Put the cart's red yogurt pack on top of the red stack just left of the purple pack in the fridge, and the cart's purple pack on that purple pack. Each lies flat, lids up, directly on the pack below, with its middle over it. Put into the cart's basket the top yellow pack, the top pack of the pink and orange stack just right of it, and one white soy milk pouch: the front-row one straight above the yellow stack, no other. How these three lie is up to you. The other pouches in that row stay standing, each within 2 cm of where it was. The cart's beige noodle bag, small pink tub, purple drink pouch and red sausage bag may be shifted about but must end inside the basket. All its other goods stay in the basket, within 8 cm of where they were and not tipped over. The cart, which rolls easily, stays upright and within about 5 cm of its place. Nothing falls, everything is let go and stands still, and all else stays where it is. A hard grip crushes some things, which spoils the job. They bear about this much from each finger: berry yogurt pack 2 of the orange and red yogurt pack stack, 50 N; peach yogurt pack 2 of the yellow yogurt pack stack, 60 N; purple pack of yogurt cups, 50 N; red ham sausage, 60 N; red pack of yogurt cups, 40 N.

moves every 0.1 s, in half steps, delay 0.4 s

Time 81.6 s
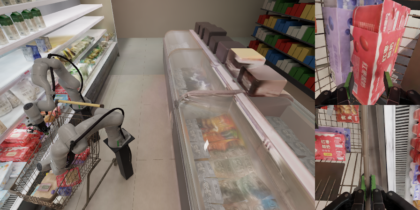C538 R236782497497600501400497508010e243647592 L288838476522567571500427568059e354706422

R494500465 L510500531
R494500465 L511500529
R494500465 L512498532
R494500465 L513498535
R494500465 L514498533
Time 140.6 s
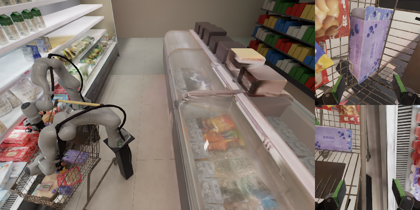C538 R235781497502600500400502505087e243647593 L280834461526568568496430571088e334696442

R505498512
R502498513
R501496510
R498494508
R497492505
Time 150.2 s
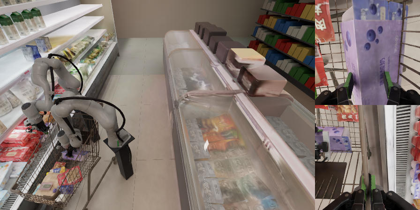C538 R235781499500600503400500508010e244647593 L286842483495600505517496598059e327677481

R502502455491500500490 L574492605506498485500e516476554
R502502455491500500490 L569490607503498486500
R500502454491500500490 L568494604505500487500
R500502454491500500490 L567498601508500486500
R500502454491500500490 L565500593509500487500
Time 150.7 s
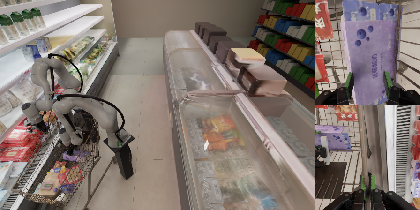C538 R235781500500600504400500508010e244647593 L287841485496600503517498598058e327675487

R500502454491500500490 L563500588510498485500
R500502454491500500490 L500500500500500500500
R500502454491500500490
R500502454491500500490
R500502454491500500490
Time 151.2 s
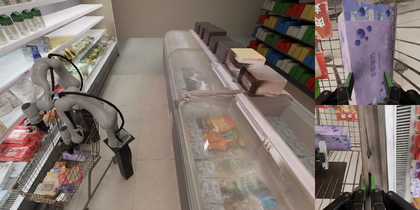C538 R235781500500600504400500508010e244647593 L288839487495600501517500598059e328673491

R500502454491500500490 L500500504
R502502455491500500490 L500500504
R502502455491500500490
R502502455491500500490
R502502455491500500490
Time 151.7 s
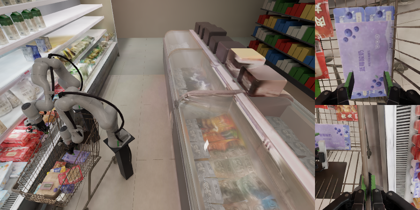C538 R235781499500600504400500508010e244647593 L288839487495600500517500598058e328673491

R502502455491500500490
R502502455491500500490
R502502455491500500490
R502502455491500500490
R502502455491500500490 L501490498
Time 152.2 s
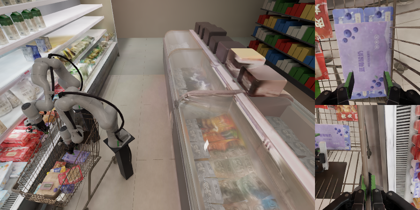C538 R235781499500600504400500508010e244647593 L288839487495600501518500598058e328673491

R502502455491500500490 L501482498
R502502455491500500490 L500480488513498493500
R502502455491500500490 L496480479523496488500
R502502455491500500490 L491478467532496483500
R502502455491500500490 L482474458536496484500
R502502455491500500490 L480478457537498486500
R502502455491500500490 L481482464536500488500
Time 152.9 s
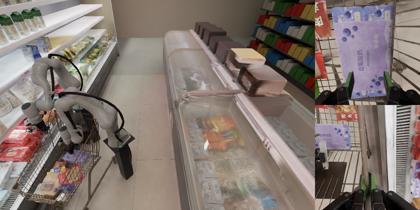C538 R235781499500600504400500508010e244647593 L289839487499600504516496599058e329673488

R502502455491500500490 L481488473535500487500
R502502455491500500490 L480496478535500487500
R502502455491500500490 L477504480535500487500
R502502455491500500490 L475510479536500488500
R502502455491500500490 L474520477540500486500
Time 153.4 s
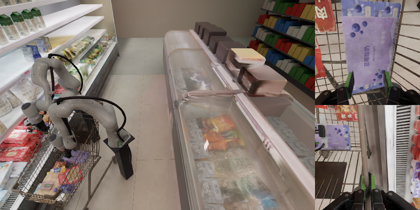C538 R235781499500600504400500508010e244647593 L288837479510596526509473596058e332673471

R502502455491500500490 L473524474544498486500
R502502455491500500490 L471528470546498487500
R502502455491500500490 L468532466548498488500
R502502455491500500490 L469552474548496492500
R502502455491500500490 L470572484546496496500
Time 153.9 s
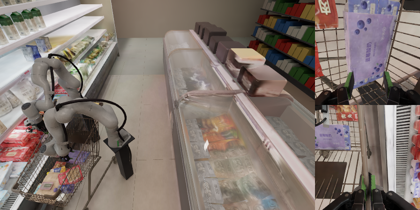C538 R235781499500600504400500508010e244647593 L288836474521586546501452588058e332679460

R502502455491500500490 L472582493534498501500
R502502455491500500490 L473582503523500504500
R502502455491500500490 L471570511514500508500
R502502455491500500490 L472554517510502508500
R502502455491500500490 L475532520509504509500
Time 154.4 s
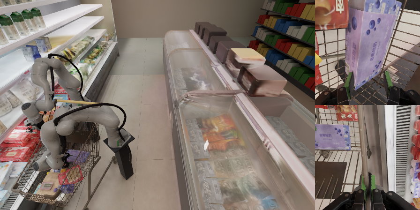C538 R235781499500600504400500508010e244647593 L287844468526569567491432573058e331695449

R502502455491500500490 L478518524507504508500
R502502455491500500490 L480508528506504510500
R502502455491500500490 L483504531504504509500
R502502455491500500490 L484502532504504509500
R502502455491500500490 L488502534502502508500
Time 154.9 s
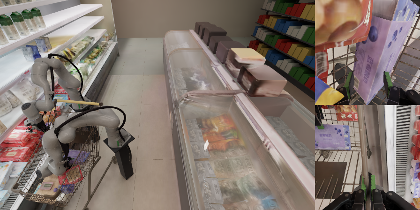C538 R235781499500600504400500508010e244647593 L286854470526566571490429570058e329708445

R502502455491500500490 L490502538502502508500
R502502455491500500490 L493502542502500508500
R502502455491500500490 L495502543502500508500
R502502455491500500490 L497500539502498508500
R502502455491500500490 L496498537501498507500
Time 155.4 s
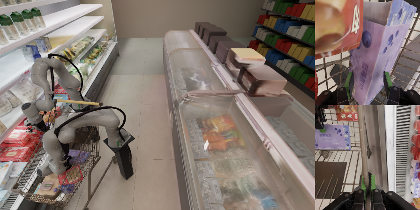C538 R235781499500600504400500508010e244647593 L286855474527565571491428569058e328709446

R502502455491500500490 L497496539502498508500
R502502455491500500490 L496494537502498508500
R502502455491500500490 L496492537502498508500
R502502455491500500490 L498492537502498508500
R502502455491500500490 L498490540503498506500
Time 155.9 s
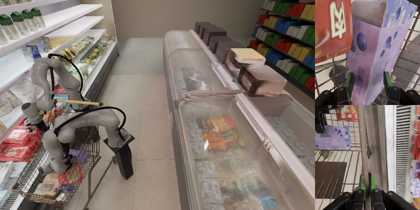C538 R235781499500600504400500508010e244647593 L287856478527565571492428569058e328709447

R502502455491500500490 L498490540503498506500
R502502455491500500490 L497488539503498506500
R502502455491500500490 L497488539504498505500
R502502455491500500490 L497488539506498506500
R502502455491500500490 L497488539506498506500
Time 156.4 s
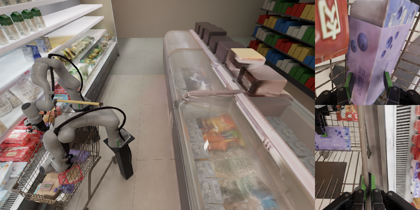C538 R235781499500600504400500508010e244647593 L287856479526566570493429570058e327709447

R502502455491500500490 L497488539506498506500
R502502455491500500490 L497488539506498506500
R502502455491500500490 L497488539506498506500
R502502455491500500490 L497488539506498506500
R502502455491500500490 L497488539507498504500
R502502455491500500490 L497488539507498504500
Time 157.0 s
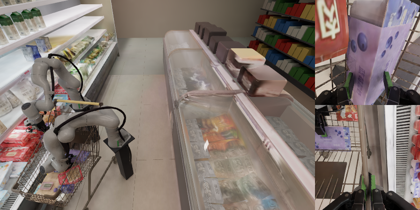C538 R235781499500600504400500508010e244647593 L287857479526567570493430571058e327708447

R502502455491500500490 L497488539507498504500
R502502455491500500490 L497488539507498504500
R502502455491500500490 L499490547507498504500
R502502455491500500490 L500494557504498505500
R502502455491500500490 L501496572502500505500
R502502455491500500490 L504498587499500506500
R502502455491500500490 L506488592493502505500
R502502455491500500490 L509476599488504505500
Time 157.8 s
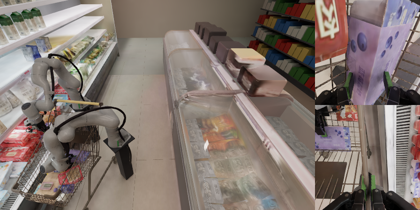C538 R235781499500600504400500508010e244647593 L287857479526568569493430571058e327707448

R502502455491500500490 L513462601484504507500
R502502455491500500490 L517450601483504511500
R502502455491500500490 L522444608474504518500e498394574
R502502455491500500490 L528436611466506525500e502374588
R502502455491500500490 L535428611464508524500
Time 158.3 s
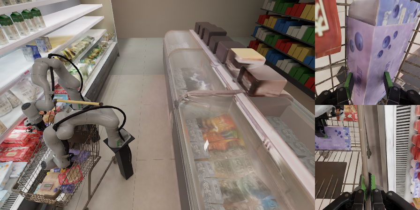C538 R235781499500600504400500508010e244647593 L287857479524575562497437577058e327701452

R505502455491500500490 L541428607472508521500
R505502455491500500490 L545436600477506517500
R505502455491500500490 L548444604478506520500e512426569
R505502455491500500490 L554442610467506523500e510420590
R505502455491500500490 L557436612468506517500
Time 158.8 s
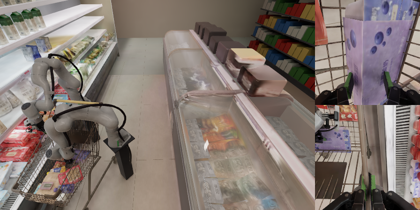C538 R234781499500600504400499508010e244647593 L287853481514589544506455589059e327690458

R505502455491500500490 L560444611475508504500
R505502455491500500490 L562458615482506495500
R505502455491500500490 L563468613488504489500
R505502455491500500490 L563476613491502488500
R505502455491500500490 L563480613496502486500
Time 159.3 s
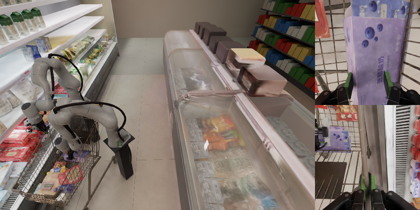C538 R234781500500600504400499508010e244647593 L288846483497598519513482598059e327681470

R505502455489500499490 L563484613499502486500
R505502455489500499490 L562488607504502484500
R505502455489500499490 L561492609507502483500
R505502455489500499490 L559494613507500483500e513480567
R505502455489500499490 L556494613506500485500
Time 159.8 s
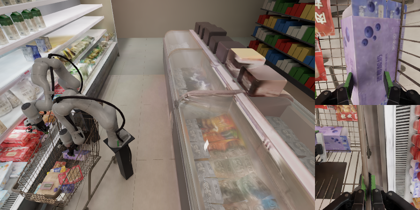C538 R234781500500600504400499508010e244647593 L288841485494600504513497599059e327675485

R505502455489500499490 L556496613507500483500
R505502455489500499490 L553500607509502484500
R505502455489500499490 L551508597511502483500
R505502455489500499490 L548510583511502483500
R505502455489500499490 L545512575511502483500e500504530
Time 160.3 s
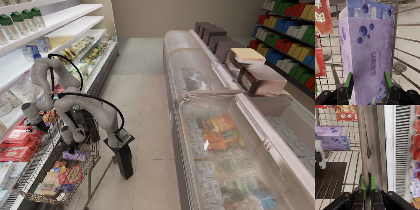C538 R234781500500600504400499508010e244647593 L289838488494600500513500599059e328673491

R505502455489500499490 L546512574511500483500
R505502455489500499490 L500500500500500500500
R505502455489500499490 L500500500
R505502455489500499490
R505502455489500499490
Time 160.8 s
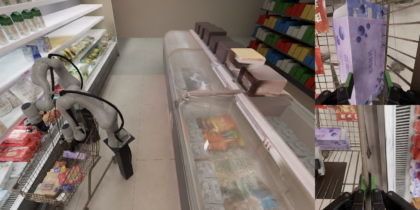C538 R234781500500600504400499508010e244647593 L290836492494600500513500599058e330671494

R505502455489500499490
R505502455489500499490
R505502455489500499490
R505502455489500499490
R505502455489500499490
R505502455489500499490
R505502455489500499490
R505502455489500499490
R505502455489500499490 L500500500500498500530
R505502455489500499490 L500500500500498500530
R505502455489500499490 L500500500500498500529
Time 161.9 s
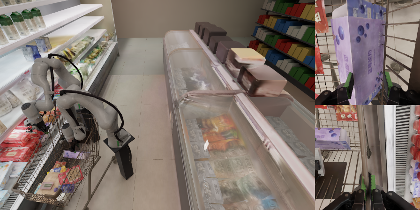C538 R234781500500600504400499508010e244647593 L290836492494600500513500599058e330671495

R505502455489500499490 L497500498500498500517
R505502455489500499490 L494500499500498500505
R505502455491500500490 L494500499
R505502455492500498490 L494500499
R505502455492500498490 L494500499
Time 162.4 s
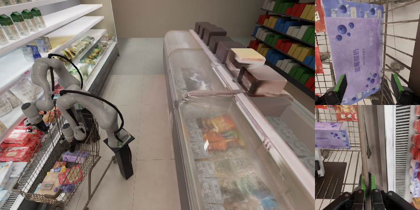C538 R234781500500600504400499508010e244647593 L291836492494600500513500599088e330671495

R505502455492500498490 L494500499
R505502455492500498490 L494500499
R505502455492500498490 L496500500
R505502455492500498490 L497500498
R505502455492500498490 L498492495
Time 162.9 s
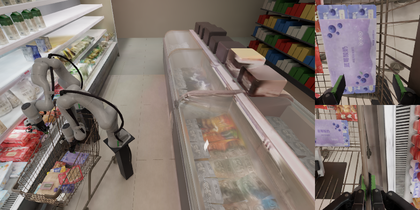C538 R234781499500600504400499508010e244647593 L291836492494600500513500599088e330671495

R505502455492500498490 L499486490
R505502455492500498490 L496480479509502496500
R505502455492500498490 L493472471518502492500
R505502455492500498490 L489476466528506486500
R505502455492500498490 L484480464536508484500
R505502455492500498490 L482486467541510484500
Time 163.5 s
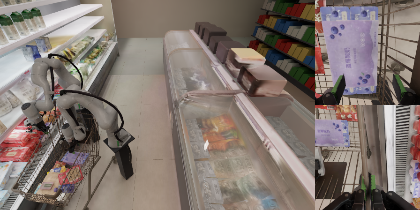C538 R234781499500600504400499508010e244647593 L290836491494600500512501599088e330670493

R505502455492500498490 L481494473543510485500
R505502455492500498490 L480500478543510485500
R505502455492500498490 L477508483544510483500
R505502455492500498490 L476516486543510485500
R505502455492500498490 L475522488539508487500
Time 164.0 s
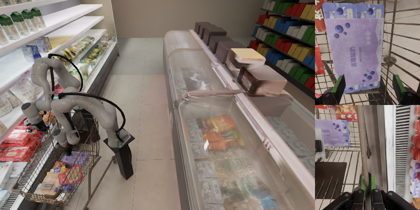C538 R234781499500600504400499508010e244647593 L288834483506598519512480597088e332670480

R505502455492500498490 L477524492533508491500
R505502455492500498490 L478522495529508493500
R505502455492500498490 L480518496529508493500
R505502455492500498490 L480514496529508493500
R505502455492500498490 L479512493528508495500
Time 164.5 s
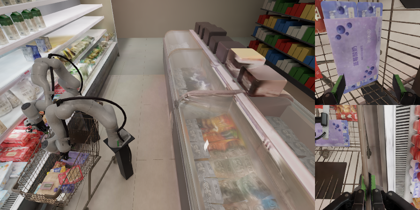C538 R234781499500600504400499508010e244647593 L287834479518589541510457590088e332674468

R505502455492500498490 L481512494522506498500
R505502455492500498490 L486510497515506502500
R505502455492500498490 L489508503511504504500
R505502455492500498490 L492504507509504505500
R505502455492500498490 L492500507509504505500
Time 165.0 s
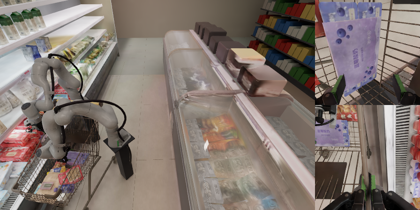C538 R234781499500600504400499508010e244647593 L285836477525581552508445583088e330681462

R505502455492500498490 L492498507509504505500
R505502455492500498490 L492500507507504504500
R505502455492500498490 L493502505505502503500
R505502455492500498490 L496502503
R505502455492500498490
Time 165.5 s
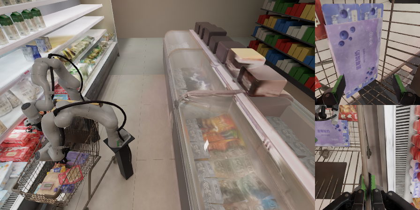C538 R234781499500600504400499508010e244647593 L284837476526580554509442581088e329684460

R505502455492500498490
R505502455492500498490
R505502455492500498490
R505502455492500498490
R505502455492500498490 L502508488501496498470
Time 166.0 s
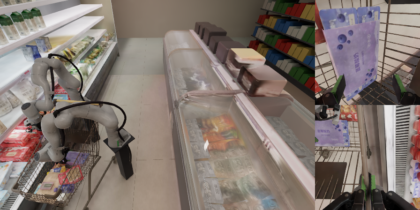C538 R234781499500600504400499508010e244647593 L283837477525579556511440580088e329685459

R505502455492500498490 L503518474503492495470
R505502455492500498490 L501534453506484490472
R505502455492500498490 L502550435506476485487
R505502455492500498490 L501564441508478486500
R505502455492500498490 L496570457507480488500
R505502455492500498490 L492570482507486492500
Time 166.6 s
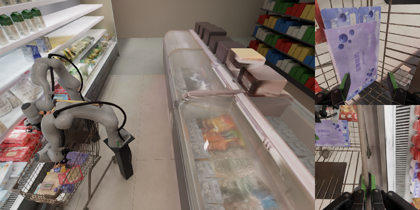C538 R234781499500600504400499508010e244647593 L284838476525578557509440579065e329686457

R505502455492500498490 L489566499504490493500
R505502455492500498490 L490554510503492495500
R505502455492500498490 L489540517505494496500
R505502455492500498490 L490524522505494496500
R505502455492500498490 L490514526504494497500
